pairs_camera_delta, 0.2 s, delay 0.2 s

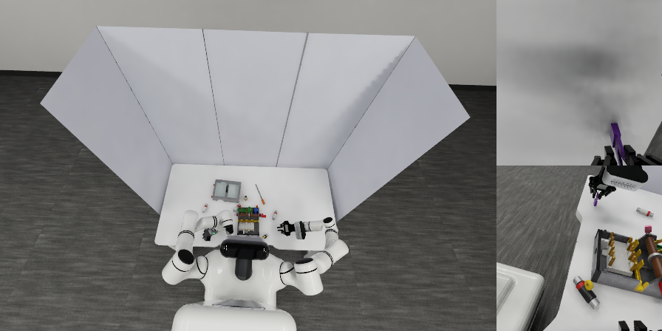R 197 397 1405, -75 24 62, -11 -97 24, 12. L -279 450 1430, -51 48 71, 13 86 -49, 17. Camera 1504, 1 -50 -87

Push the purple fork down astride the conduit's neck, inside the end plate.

R: position x=+0 y=+0 z=+0 grip=-1 | L: position x=-2 y=+2 z=+3 rotation rx=-0.3 ry=-0.2 rz=-0.1 grip=-17
